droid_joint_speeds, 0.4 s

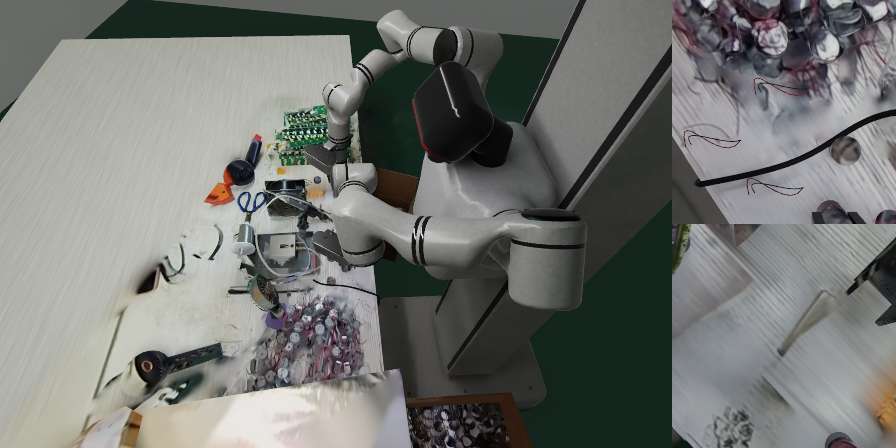R joints 20 70 -131 -99 -117 -70 171, 237 -327 29, 0 0 -100, 74 -68 0, 23. L joints -90 -121 152 60 103 69 -327, 224 -61 29, 1 0 -100, 84 -54 1, 23. Camera 265 493 924, -2 -61 -79, -100 3 0

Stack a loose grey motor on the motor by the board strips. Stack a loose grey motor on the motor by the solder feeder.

[0.01, 0.02, -0.01, 0.02, -0.01, 0.00, 0.00, 1.00, 0.00, -0.01, 0.00, -0.02, 0.00, -0.01, 0.01, 1.00]
